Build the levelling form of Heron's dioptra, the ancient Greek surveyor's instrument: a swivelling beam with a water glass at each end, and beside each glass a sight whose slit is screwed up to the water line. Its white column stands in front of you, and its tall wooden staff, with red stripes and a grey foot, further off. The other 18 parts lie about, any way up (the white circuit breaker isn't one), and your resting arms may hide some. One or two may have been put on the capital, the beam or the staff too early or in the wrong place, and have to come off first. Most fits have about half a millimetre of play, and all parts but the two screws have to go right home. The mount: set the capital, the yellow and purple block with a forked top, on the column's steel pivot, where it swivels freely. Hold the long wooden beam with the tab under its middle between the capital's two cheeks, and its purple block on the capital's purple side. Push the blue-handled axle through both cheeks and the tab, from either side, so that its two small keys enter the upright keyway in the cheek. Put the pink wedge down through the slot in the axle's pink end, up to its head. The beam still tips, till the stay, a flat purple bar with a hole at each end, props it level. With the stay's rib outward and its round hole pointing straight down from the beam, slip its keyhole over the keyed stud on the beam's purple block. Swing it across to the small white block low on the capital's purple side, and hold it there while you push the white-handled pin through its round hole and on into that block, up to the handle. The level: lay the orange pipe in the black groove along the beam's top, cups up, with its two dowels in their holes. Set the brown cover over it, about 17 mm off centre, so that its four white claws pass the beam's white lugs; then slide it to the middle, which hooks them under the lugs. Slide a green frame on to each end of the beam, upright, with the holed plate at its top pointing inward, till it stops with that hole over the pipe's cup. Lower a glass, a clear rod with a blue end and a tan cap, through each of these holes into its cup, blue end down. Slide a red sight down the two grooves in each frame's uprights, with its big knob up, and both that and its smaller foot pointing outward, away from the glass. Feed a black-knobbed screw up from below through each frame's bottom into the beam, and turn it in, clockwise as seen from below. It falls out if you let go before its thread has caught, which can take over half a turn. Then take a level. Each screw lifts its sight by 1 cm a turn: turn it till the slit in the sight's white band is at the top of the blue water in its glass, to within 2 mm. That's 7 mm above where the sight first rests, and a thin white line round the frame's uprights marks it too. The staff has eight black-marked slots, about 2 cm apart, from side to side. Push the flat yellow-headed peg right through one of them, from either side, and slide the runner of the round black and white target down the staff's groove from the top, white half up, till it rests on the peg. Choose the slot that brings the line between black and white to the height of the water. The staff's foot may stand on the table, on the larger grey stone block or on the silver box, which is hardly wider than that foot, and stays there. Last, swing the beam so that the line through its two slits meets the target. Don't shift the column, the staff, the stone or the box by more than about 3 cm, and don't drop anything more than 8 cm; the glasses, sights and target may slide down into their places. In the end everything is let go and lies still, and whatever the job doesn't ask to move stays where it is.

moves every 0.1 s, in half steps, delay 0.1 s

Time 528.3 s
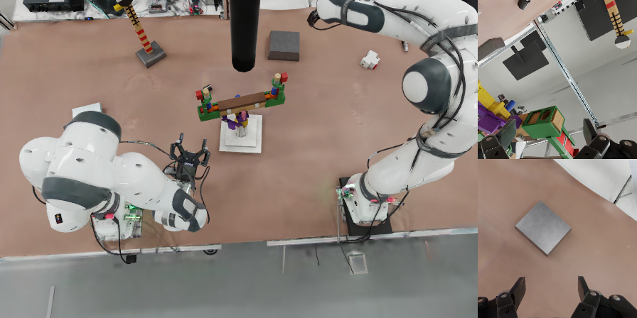C573 R581720468494597525577488562067e620627341 L459731346522476595414450508084e418634292

R622578564495520514500 L641482393491528517500
R622580562495518514500 L649480393493532520500
R625578556497518512500 L655478396495536522500
R627578552499518512500 L659476398497538522500
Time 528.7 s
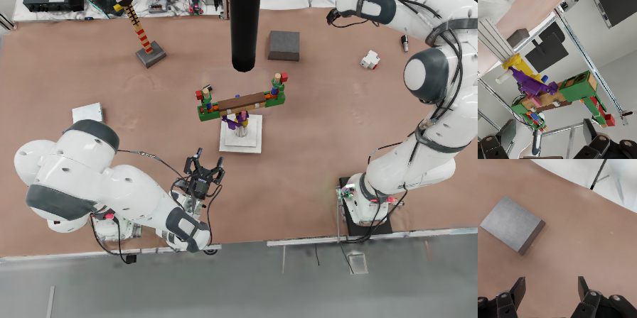C573 R604728477492596526585493552067e625630347 L478729329537481591421441520084e415632287

R630580542499518512500 L650474409499538522500
R632580537499516510500 L639472421499538520500
R634580533499516510500 L610476441499530516500
R634580533501516510500 L585478459499524512500
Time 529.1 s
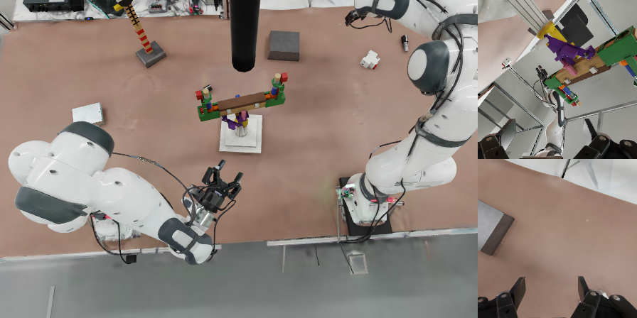C573 R627737482492596527590496542067e631633352 L497727316554487583434433533084e413630285

R636580533501516510500 L558484476500516506500
R636582531501516508500 L541488489498512504500
R636584529501516508500 L530492494498508502500
R635586527501516508500 L528492498498506502500
